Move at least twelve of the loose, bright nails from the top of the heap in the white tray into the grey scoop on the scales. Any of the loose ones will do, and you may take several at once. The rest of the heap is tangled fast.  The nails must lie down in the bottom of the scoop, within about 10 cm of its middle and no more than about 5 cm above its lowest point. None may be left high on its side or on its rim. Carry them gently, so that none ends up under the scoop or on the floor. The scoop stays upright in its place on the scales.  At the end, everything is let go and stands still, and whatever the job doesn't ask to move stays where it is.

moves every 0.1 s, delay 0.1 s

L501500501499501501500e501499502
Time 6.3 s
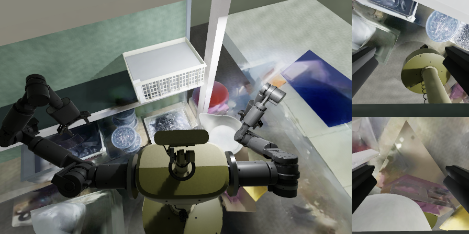C560 R609782397502600494574494433079e585745360 L382716358502600497574500567079e336671327

L504501503498504502500e505497508
L507503505497508504500e511494517
L511504507495512506500e518492525
L515506509492515508500e526490533
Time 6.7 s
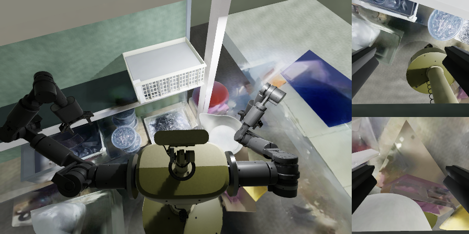C560 R609782397502600493574494433079e585745360 L384717359497600493580507560078e340669333

L519509510490518510500e534490539
L523512510489521511500e541493542
L527514509488523511500e548497544
L531517507487525511500e555502543
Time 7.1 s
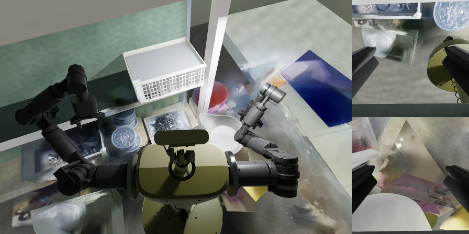C560 R609782397502600493574494433079e585745360 L392721363478596481591527532078e355666349

L534520505486526511500e561507541
L536521502485527511500e566512537
L538523499485527511500e570517531
L539524495485527510500e571520524
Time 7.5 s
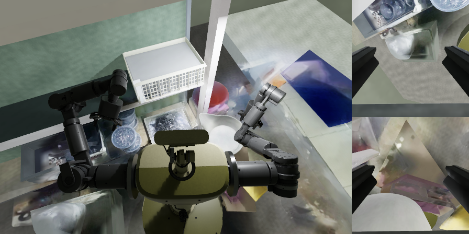C560 R609782397502600493574494433079e585745360 L407729364454585474589544488078e381669366

L539523491486526509500e569522516
L538522489487524508500e566524509
L536521487488523507500e561524503
L532519485489521505500e554522498
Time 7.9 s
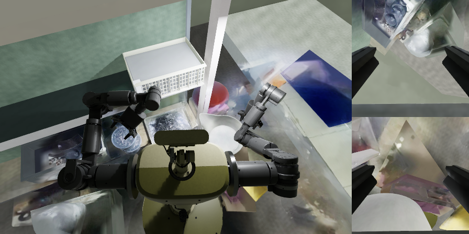C560 R609782397502600493574494433079e585745360 L422739360435572478570548448078e409678373

L528516485490518504500e546519494
L523513487493514504500e537515493
L517509490495510503500e527511494
L510505494497505501500e514507496
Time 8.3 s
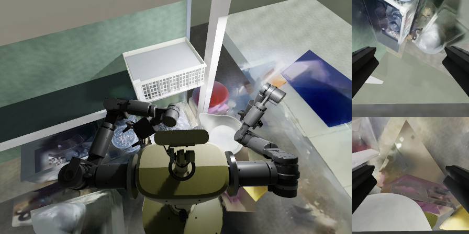C560 R609782397502600493574494433079e585745360 L433745355425565487552544426078e427685372

L504503498e504503499
hold
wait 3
L502504500500499498500e499501500
L508514499500497496500e498504501
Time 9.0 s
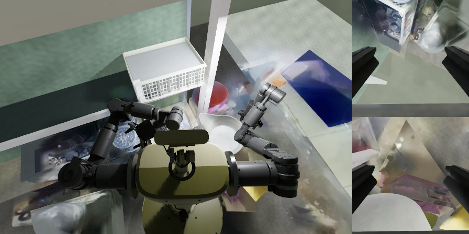C560 R609782397502600493574494433079e585745360 L435746354425565488549543424078e430687371

L517528500500494492500e497509501
L526541502501491488500e495514502
L533551506502489485500e493518502
L540558513503487483500e492521502
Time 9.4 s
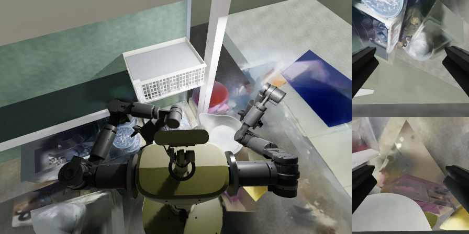C560 R609782397502600493574494433079e585745360 L443759355436575482562536430078e429691371

L544564522504487481500e491524501
L545567531506488481500e490526501
L544567539508488481500e490528499
L540566547510490482500e489528498
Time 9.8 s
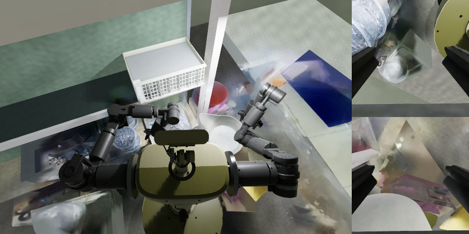C560 R609782397502600493574494433079e585745360 L462786366463591479581521446078e425701372

L534563554512492483500e489528497
L527559558513494484500e488528496
L519553557513496487500e489527495
L513547554513498489500e491525494
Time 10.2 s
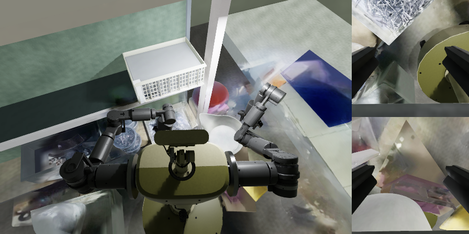C560 R609782397502600493574494433079e585745360 L475811389488599494590509457078e420712370

L508540548512500491500e491523494
L504533541510501493500e492520494
L502526532509501494500e493516495
L500518523507501496500e494512496
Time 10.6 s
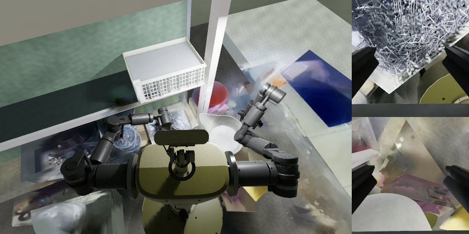C560 R609782397502600493574494433079e585745360 L478827409500599511591505458078e417721368

L499510513504501498500e498507497
L500504505e500502499
hold
hold
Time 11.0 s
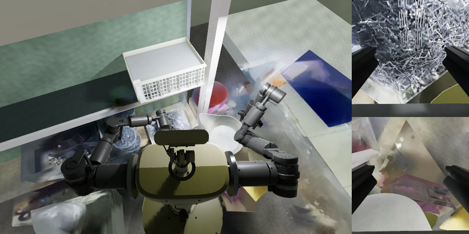C560 R609782397502600493574494433079e585745360 L478831414503599516591504458078e416724367

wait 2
L502507502498500499500e505502498
L504520508497500497500e512506495
L504522509497499496500e512508494
L502511504e506504497
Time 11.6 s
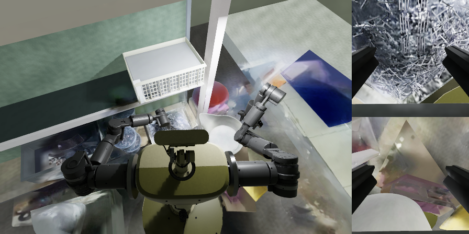C560 R609782397502600493574494433079e585745360 L478836416505599514590501457078e418725366

L501502500
hold
hold
hold
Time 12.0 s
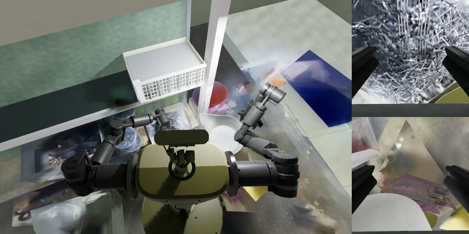C560 R609782397502600493574494433079e585745360 L478837417506599513591500458078e420726365

hold
L501501500500500500471
L501502500501500500471
L501502500501500500478
L501502500
L500502500500500500506
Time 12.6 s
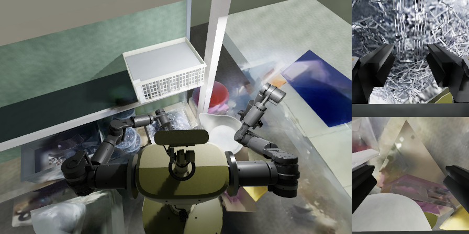C560 R609782397502600493574494433079e585745360 L479838417507599513591500458045e420726365

L500502500
L500503500
L500503501
L501503500
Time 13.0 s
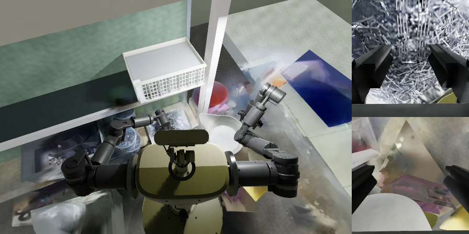C560 R609782397502600493574494433079e585745360 L479839417506599514591500458048e420727365

L501502500
L501502500
L500503500
L500503500
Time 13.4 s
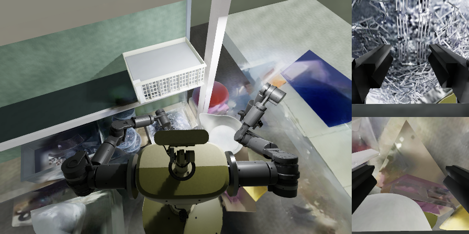C560 R609782397502600493574494433079e585745360 L479839417506599514591500458048e421727365

L500500500
L500500500
L500500500
L499499500
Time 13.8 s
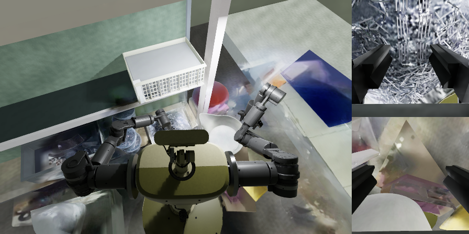C560 R609782397502600493574494433079e585745360 L479839417506599514591500458050e421727365

L499498499
hold
hold
L500500500500500500494
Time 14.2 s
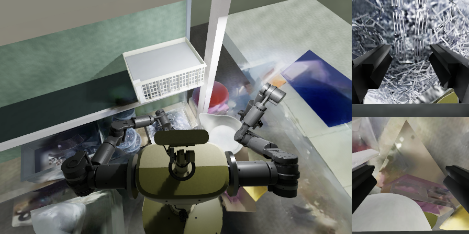C560 R609782397502600493574494433079e585745360 L479840416507599513591499458050e421727365

L500499500500500500494
L500498500500500500489
L500498500500500500489
L500498500500500500489
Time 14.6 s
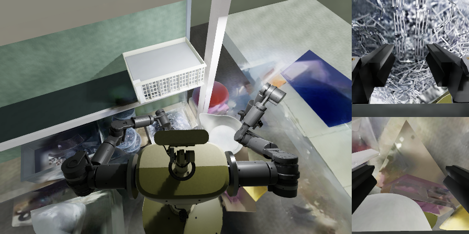C560 R609782397502600493574494433079e585745360 L479839416507599513591500458039e420727365

L499498500500500500489
L500499500500500500490
L500500500500500500493
hold
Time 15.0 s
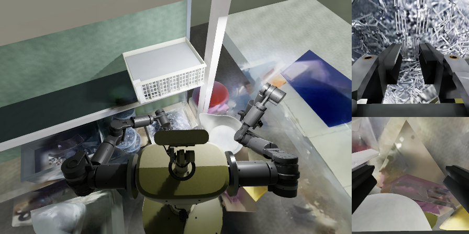C560 R609782397502600493574494433079e585745360 L479838416506599513591500458022e420727365

hold
hold
hold
L501500500500501500478
L501500500500500500478
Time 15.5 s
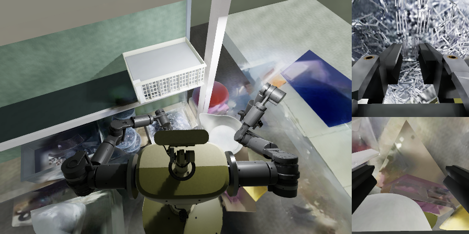C560 R609782397502600493574494433079e585745360 L479838416506599513591500458017e420727365

L501499499500500500487
L500498499500500500494
L500499500500500500495
L500500501500500500495
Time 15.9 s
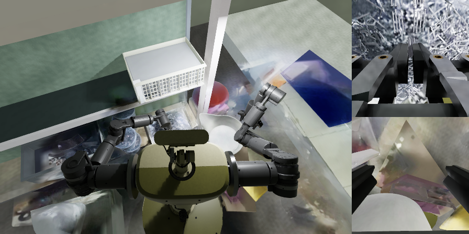C560 R609782397502600493574494433079e585745360 L479838415507599513591499458005e420726365

hold
hold
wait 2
L500500500500504500495
L500500500501508501495
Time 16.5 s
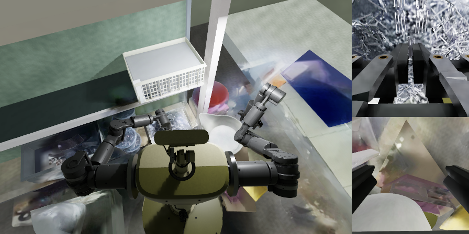C560 R609782397502600493574494433079e585745360 L479838416507599513590500457005e420726365

L500500500500501500495
L500500500500493499495
L500500500500491499495
L500500500499492499495
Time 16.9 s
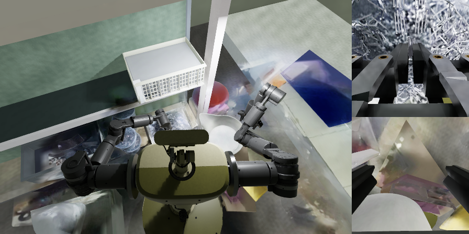C560 R609782397502600493574494433079e585745360 L479838416507599513591499459005e419726365

L500500500500499500495
L500500500501507501495
L500500500500505501495
hold
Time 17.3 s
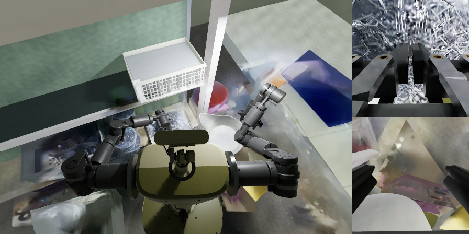C560 R609782397502600493574494433079e585745360 L479838416506599514591500458005e419726365

hold
hold
hold
L500497500
L500495499
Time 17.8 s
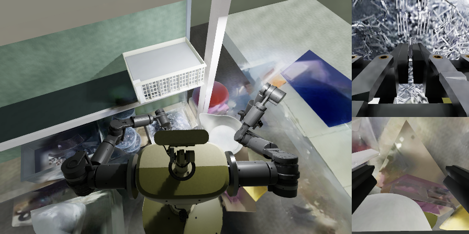C560 R609782397502600493574494433079e585745360 L479838416506599513591500458005e419726366

L500494499
L499494500
L499494500
L499494500
